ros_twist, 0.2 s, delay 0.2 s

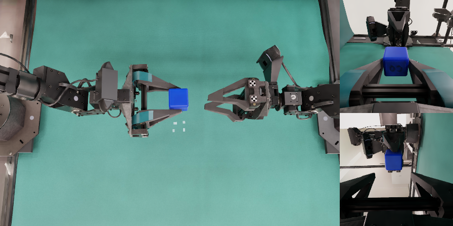R -2 -68 182, -1 100 0, -2 0 -100, 62. L 5 7 180, 2 -100 -1, -100 -2 1, 40. Camera -164 14 792, 22 1 -97, 1 -100 -1

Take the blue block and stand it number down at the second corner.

right_twist: {linear: {x: -0.001, y: -0.002, z: 0.003}, angular: {x: 0.00, y: 0.00, z: 0.00}}
right_gripper: {position: 0.062}
left_twist: {linear: {x: 0.000, y: 0.000, z: 0.000}, angular: {x: 0.00, y: 0.00, z: 0.00}}
left_gripper: {position: 0.000}
